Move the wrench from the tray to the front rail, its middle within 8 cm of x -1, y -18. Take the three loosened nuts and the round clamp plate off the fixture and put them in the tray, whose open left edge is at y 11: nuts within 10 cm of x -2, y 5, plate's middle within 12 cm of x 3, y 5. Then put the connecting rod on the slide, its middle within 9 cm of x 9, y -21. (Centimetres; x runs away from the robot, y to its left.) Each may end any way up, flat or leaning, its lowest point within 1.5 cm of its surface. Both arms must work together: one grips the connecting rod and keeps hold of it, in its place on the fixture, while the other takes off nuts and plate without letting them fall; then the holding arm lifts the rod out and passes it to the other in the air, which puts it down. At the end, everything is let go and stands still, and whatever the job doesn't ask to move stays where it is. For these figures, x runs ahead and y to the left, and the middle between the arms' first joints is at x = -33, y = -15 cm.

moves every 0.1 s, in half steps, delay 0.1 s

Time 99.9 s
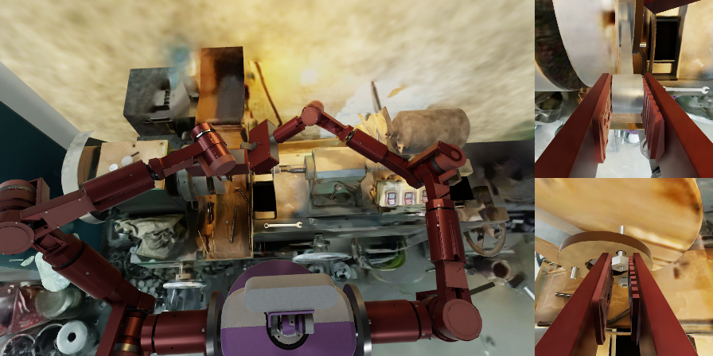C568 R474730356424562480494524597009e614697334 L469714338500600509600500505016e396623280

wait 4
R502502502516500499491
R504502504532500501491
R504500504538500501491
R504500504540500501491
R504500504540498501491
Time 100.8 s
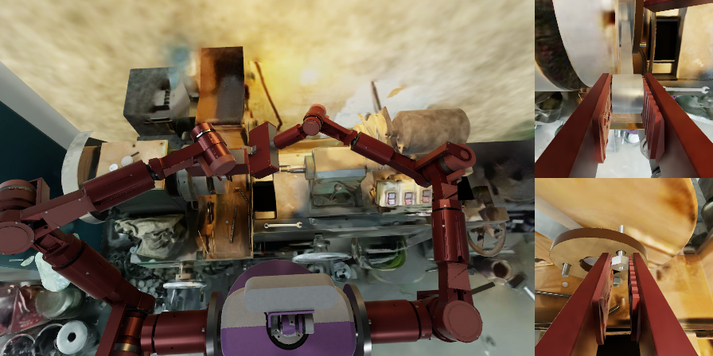C568 R474730357423564494495503600009e618694333 L469714338500600509600500505016e396623280

R502502504540498501491
R502500506540500503491
R504500506538500503491
R504500506538500501491
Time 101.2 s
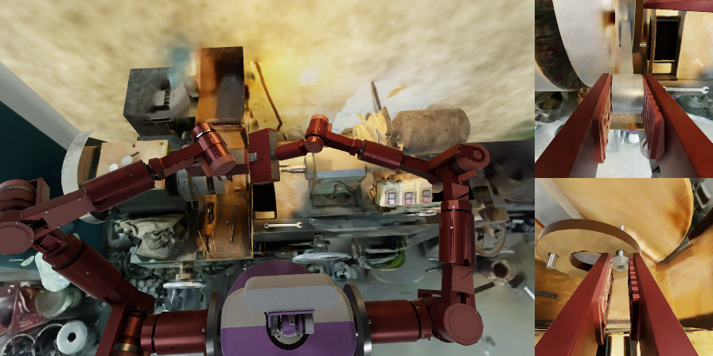C568 R474730357422561513495473596009e623688332 L469714338500600509600500505016e396623280

R504500506540500501491
R502498506540498501491
R502498506540498501491
R504500506540500501491
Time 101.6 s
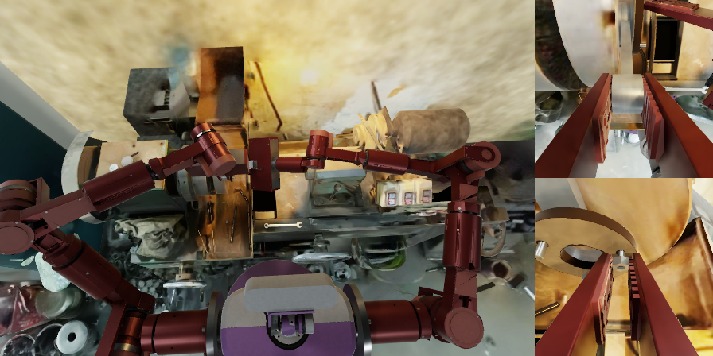C568 R474729357421554529495447585009e626681330 L469714338500600509600500505016e396623280

R502498506540500501491
R502500502506500498491
R502502500472500497491
R502502498462502497491
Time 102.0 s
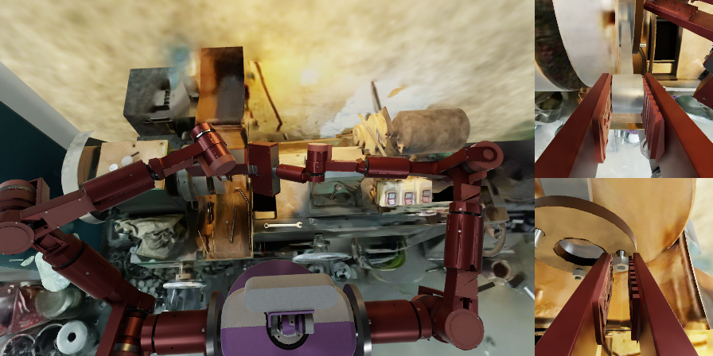C568 R474729358421549535494436577009e625679330 L469714338500600509600500505016e396623280

R504502498460502497491
R504502498460502499491
R502504498460502499491
R502504500460502497491
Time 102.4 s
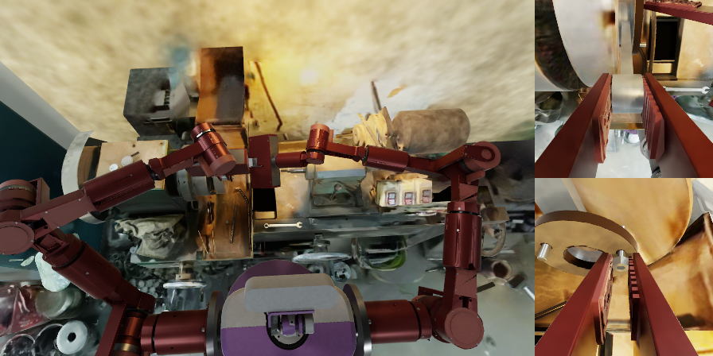C568 R475729357422559520494460592009e625681331 L469714338500600509600500505016e396623280

R502504496460500497491
R504504498460500497491
R504502498460502497491
R502502496462502497491
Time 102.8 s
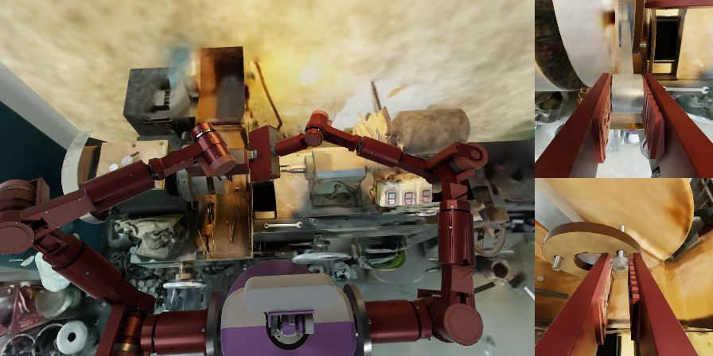C568 R475729357423563502494489599009e621689332 L469714338500600509600500505016e396623280

R502502496462500497491
R502502498460500497491
R504504498460500497491
R504504500492500498491
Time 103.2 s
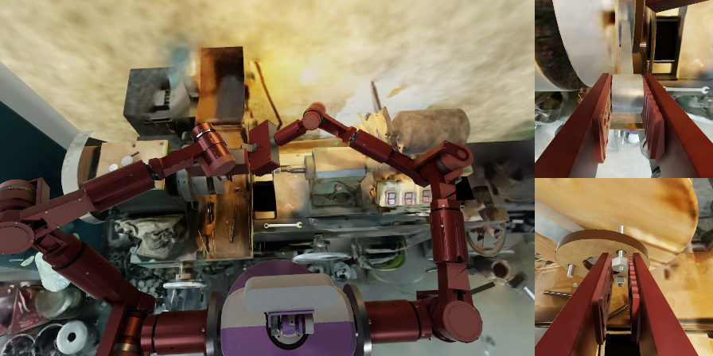C568 R475729356424563483494519598009e616694334 L469714338500600509600500505016e396623280

R502502504524500501491
R504502506534500501491
R504502504534500501491
R504502504534500501491
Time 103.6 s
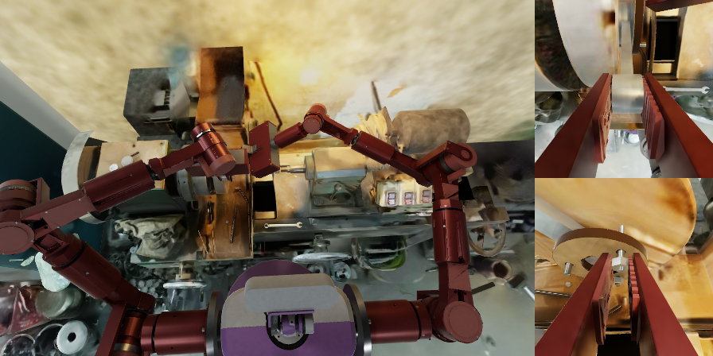C568 R475729357423564492494506600009e618692333 L469714338500600509600500505016e396623280

R504502504534500501491
R504502504534498501491
R504502504534498501491
R502502504518500499491
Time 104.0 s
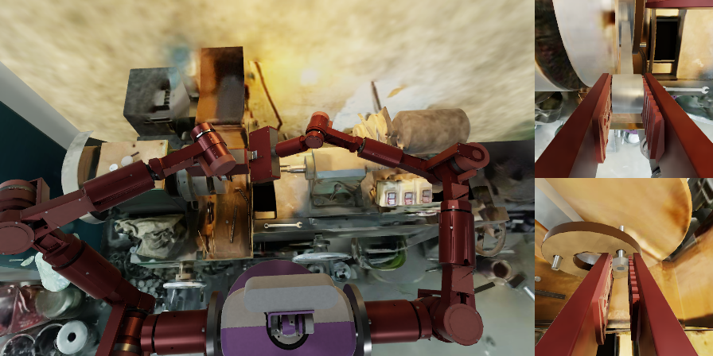C568 R475729357422562508494480598009e623688332 L469714338500600509600500505016e396623280

R504502504
R504502502
R502502502
R502504504
R504504504
R504502502
R502502502
R504502504502500500514
R506502502502500500508
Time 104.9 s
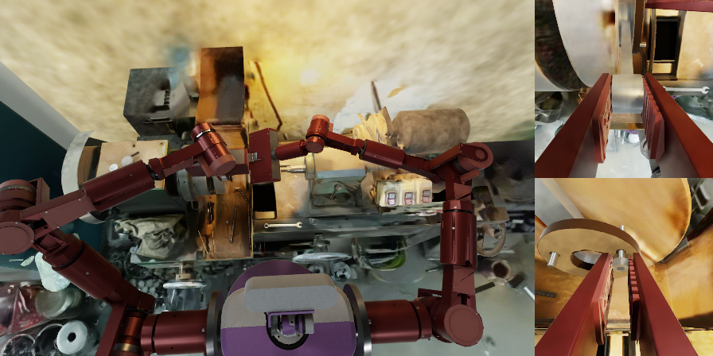C568 R475730357422562511494475597013e624686332 L469714338500600509600500505016e396623280

R508490496
R506476486
R504484492
R500496498
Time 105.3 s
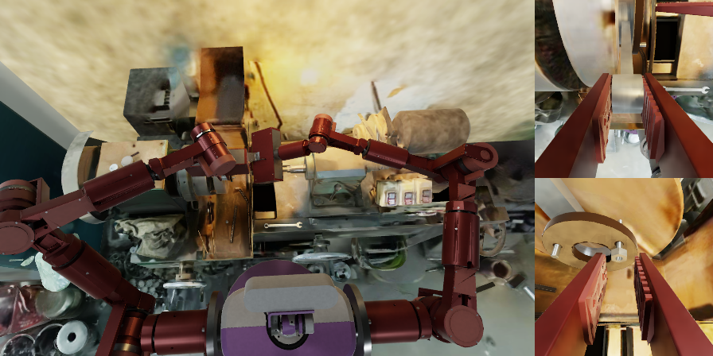C568 R477728357423562512495474597017e625685331 L469714338500600509600500505016e396623280

hold
hold
Re498530506
Re496558510
Re492568508
